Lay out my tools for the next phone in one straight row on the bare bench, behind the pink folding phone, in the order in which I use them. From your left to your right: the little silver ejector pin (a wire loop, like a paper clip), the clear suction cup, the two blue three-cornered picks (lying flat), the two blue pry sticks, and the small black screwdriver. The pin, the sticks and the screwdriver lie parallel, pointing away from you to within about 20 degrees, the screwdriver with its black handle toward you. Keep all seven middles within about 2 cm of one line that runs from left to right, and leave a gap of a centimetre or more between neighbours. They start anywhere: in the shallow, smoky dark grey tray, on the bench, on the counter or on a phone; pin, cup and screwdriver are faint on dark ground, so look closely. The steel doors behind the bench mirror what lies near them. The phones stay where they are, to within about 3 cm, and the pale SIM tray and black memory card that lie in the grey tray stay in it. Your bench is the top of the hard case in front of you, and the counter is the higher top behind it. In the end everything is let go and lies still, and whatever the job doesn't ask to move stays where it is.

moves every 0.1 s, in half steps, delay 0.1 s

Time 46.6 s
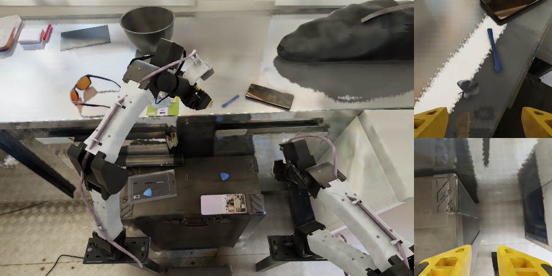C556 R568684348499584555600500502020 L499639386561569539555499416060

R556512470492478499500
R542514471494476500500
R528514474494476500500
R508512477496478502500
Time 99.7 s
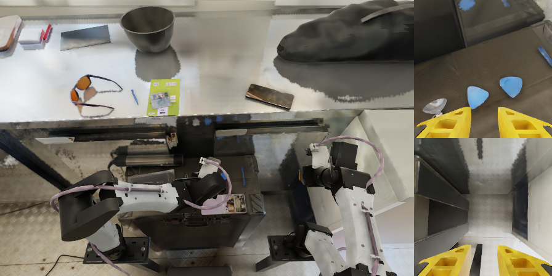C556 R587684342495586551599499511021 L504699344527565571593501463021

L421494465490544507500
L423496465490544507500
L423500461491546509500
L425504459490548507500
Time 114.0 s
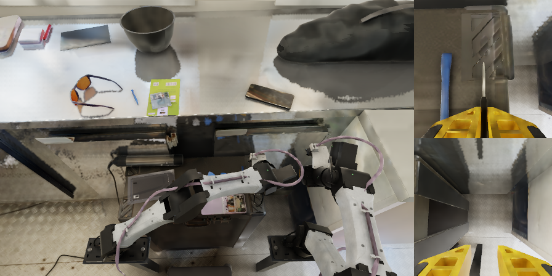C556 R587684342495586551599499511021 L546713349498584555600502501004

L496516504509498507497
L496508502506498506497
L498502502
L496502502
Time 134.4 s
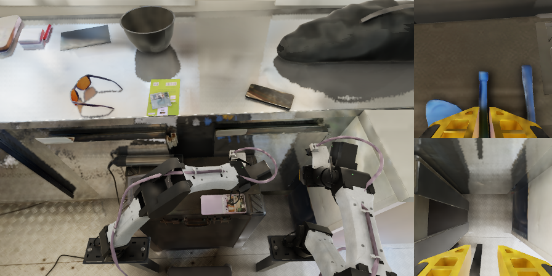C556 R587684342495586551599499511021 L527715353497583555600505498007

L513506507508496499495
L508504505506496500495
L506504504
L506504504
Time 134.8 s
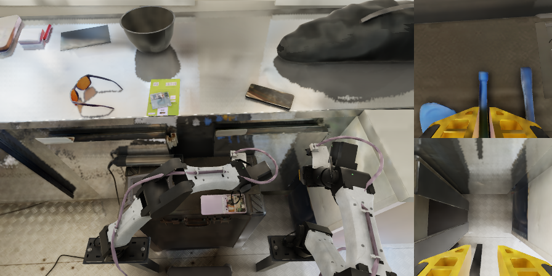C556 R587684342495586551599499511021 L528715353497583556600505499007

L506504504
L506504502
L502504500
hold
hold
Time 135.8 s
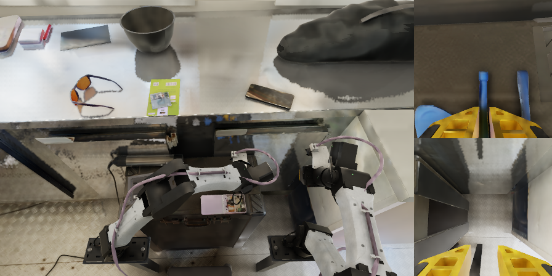C556 R587684342495586551599499511021 L529716354496581558600505501008

L500502498500502500507
hold
hold
L498502498
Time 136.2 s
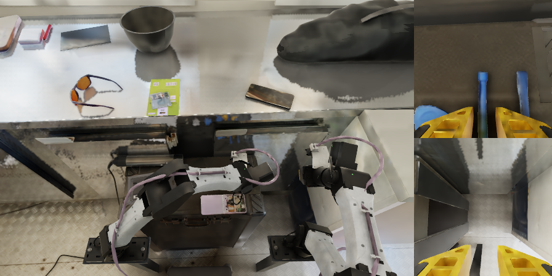C556 R587684342495586551599499511021 L529716354496581558600504501017

L498488500500500498500
L500472502502500496500
L504450506505500492500
L509428509509500487500
L505408508509500485500
L500388506509500485500
L472398502509500487500
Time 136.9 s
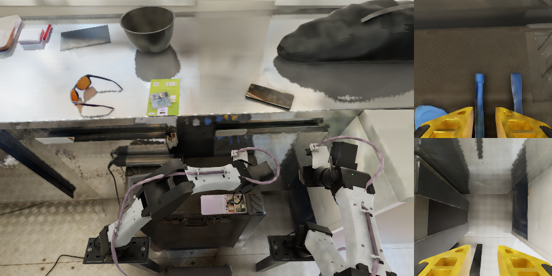C556 R587684342495586551599499511021 L530712354498581559600502501017

L448418498507500491500
L423438495506500496504
L416448498
L418452500
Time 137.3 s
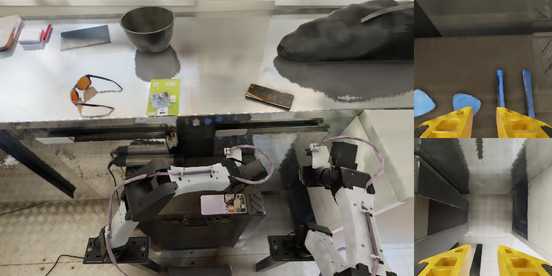C556 R587684342495586551599499511021 L522705351500580560600500499019

L414452504504498496500
L412454502
L412456500
L438460502
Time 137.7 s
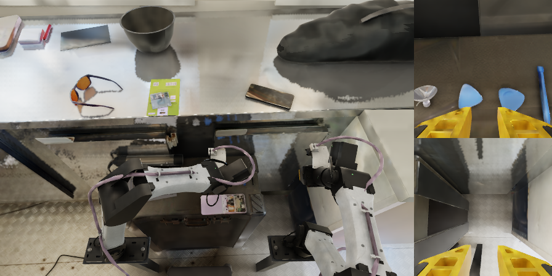C556 R587684342495586551599499511021 L508702350499580560600501500020

L438462502502500496508
L430466499502500496508
L412466498
L438464502
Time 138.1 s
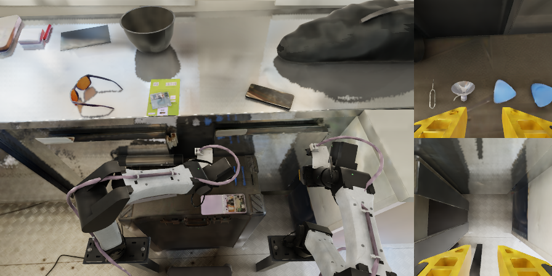C556 R587684342495586551599499511021 L496700348499581559600502500028

L438466500504500496500
L430470497
L411470494502500500500
L438470500
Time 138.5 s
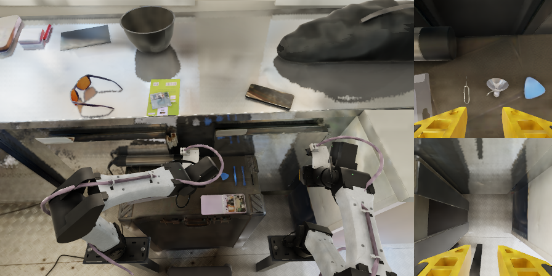C556 R587684342495586551599499511021 L485697347499581559600501500028

L438474498502502498507
L425480493500502500507
L409478490
L435476493
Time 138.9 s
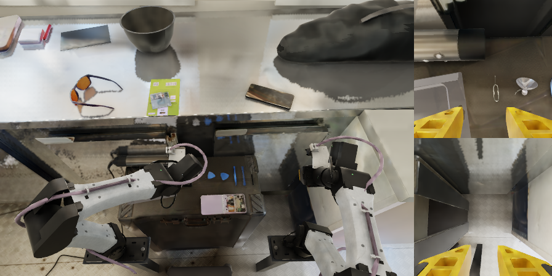C556 R587684342495586551599499511021 L474695346499581559600501501034

L435480493
L427484489498504502500
L411484486
L439482490
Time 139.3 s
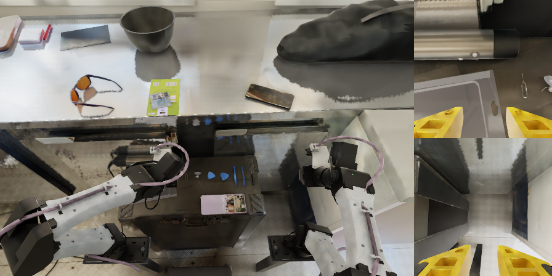C556 R587684342495586551599499511021 L462693345498581559600501501034

L439486490500506502507
L429490487498504502507
L413488484
L443486488500506500500
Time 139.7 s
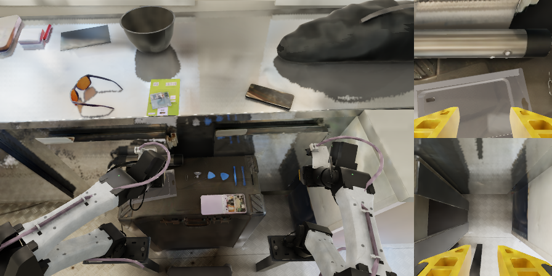C556 R587684342495586551599499511021 L450691344497581558600501503041

L445488488500510502500
L435492485498510502500
L419490482498508502500
L449490486500510502500
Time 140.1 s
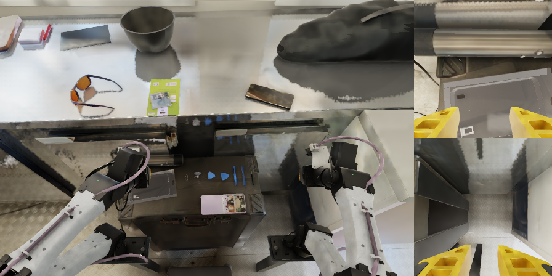C556 R587684342495586551599499511021 L438689342496581558600502505041

L455492487500514502507
L453492485500514500507
L447492484500510500500
L463492487500514500500
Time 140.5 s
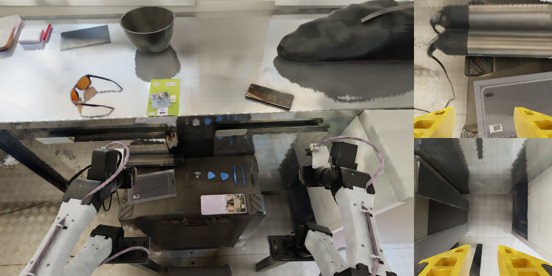C556 R587684342495586551599499511021 L426688341494581558600503506047

L483492491502516500500
L487490493502514500500
L485488493504510500500
L484486495504508500500
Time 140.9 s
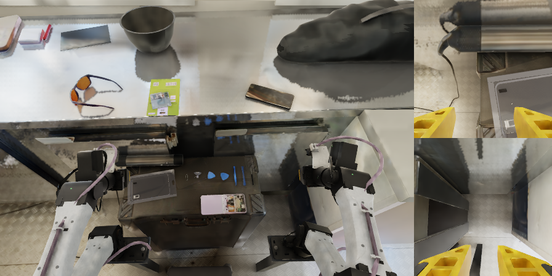C556 R587684342495586551599499511021 L421688340495582557600504503047

L486484497506508500500
L488482499506506500500
L488482499506506500500
L488482499506506500500
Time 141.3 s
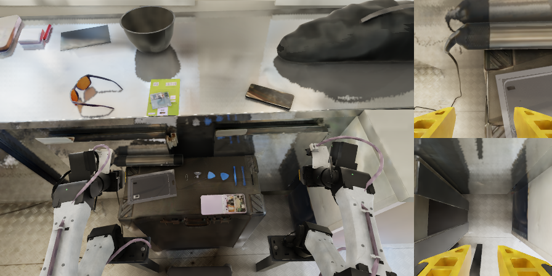C556 R587684342495586551599499511021 L418688339496583556600504502047

L488480501506506500500
L496480502506506498500
L500478504508504497500
L502476506508504499500
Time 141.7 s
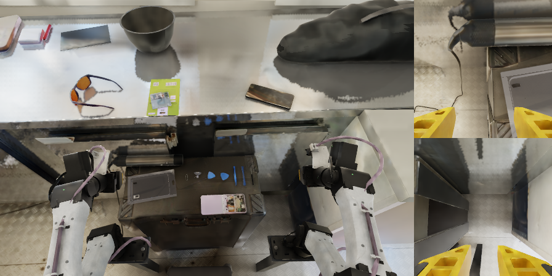C556 R587684342495586551599499511021 L416689338497583555600504501047

L500476506508502499500
L500476506508502499500
L500476504508500499500
L500476504508500499500
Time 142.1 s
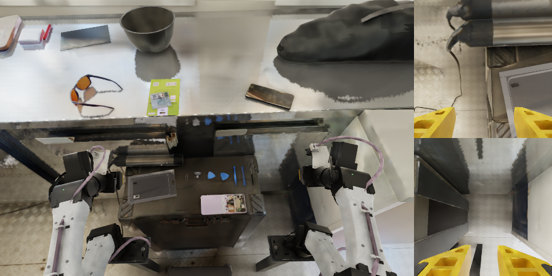C556 R587684342495586551599499511021 L416689338497583556600503500047

L498480504506500500500
L498490502
hold
hold
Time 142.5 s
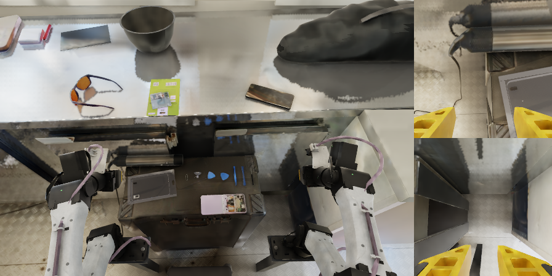C556 R587684342495586551599499511021 L416686339498581558600503500047

hold
hold
hold
hold
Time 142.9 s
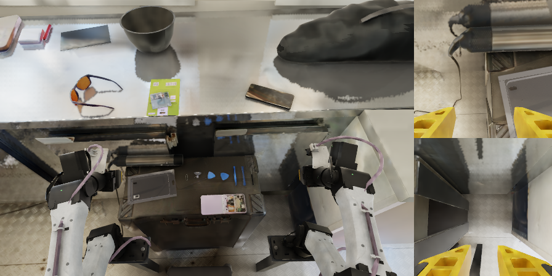C556 R587684342495586551599499511021 L416686339498581558600503500047

hold
hold
hold
hold
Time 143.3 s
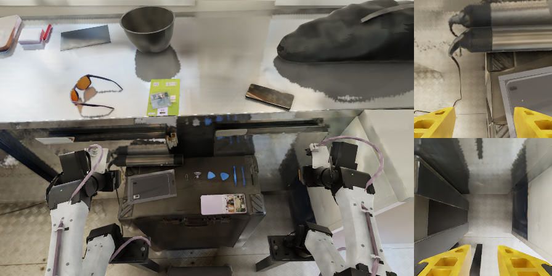C556 R587684342495586551599499511021 L416686339498581558600503500047

hold
hold
hold
hold
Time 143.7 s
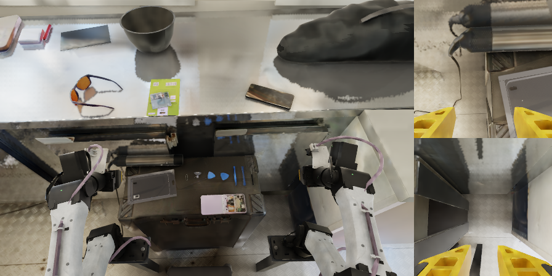C556 R587684342495586551599499511021 L416686339498581558600503500047

done
